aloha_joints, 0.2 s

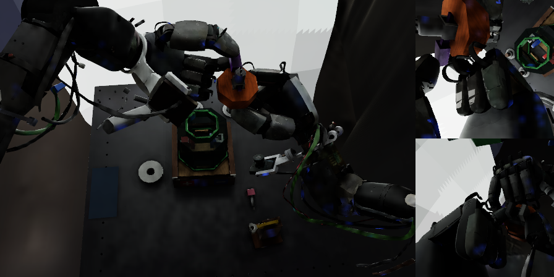R joints -42 -78 75 20 70 16, 485 -42 239, -5 60 80, -100 3 -9, 24, tips 40 95 66, 43 44 72, 23 74 2, 36 73 -13, 47 71 -29. L joints -11 -83 101 -17 72 -39, 528 -37 292, 31 -95 7, 10 -4 -99, 9, tips 34 -88 74, 32 -50 76, 25 -73 17, 41 -70 5, 56 -67 -8. Camera 160 47 690, 50 -6 -86, -13 -99 0
[-0.195, -1.450, 1.759, -0.289, 1.252, -0.679, 0.10, 0.034, -0.088, 0.074, 0.032, -0.050, 0.076, 0.025, -0.073, 0.017, 0.041, -0.070, 0.005, 0.056, -0.067, -0.008, -0.740, -1.364, 1.312, 0.341, 1.214, 0.280, 0.25, 0.040, 0.095, 0.066, 0.043, 0.044, 0.072, 0.023, 0.074, 0.002, 0.036, 0.073, -0.013, 0.047, 0.071, -0.029]

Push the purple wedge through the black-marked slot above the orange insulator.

[-0.196, -1.452, 1.755, -0.298, 1.269, -0.660, 0.00, 0.034, -0.089, 0.074, 0.032, -0.050, 0.076, 0.025, -0.073, 0.017, 0.041, -0.070, 0.005, 0.056, -0.067, -0.008, -0.740, -1.360, 1.313, 0.347, 1.212, 0.279, 0.00, 0.041, 0.095, 0.066, 0.043, 0.044, 0.072, 0.023, 0.074, 0.002, 0.036, 0.073, -0.013, 0.047, 0.071, -0.029]
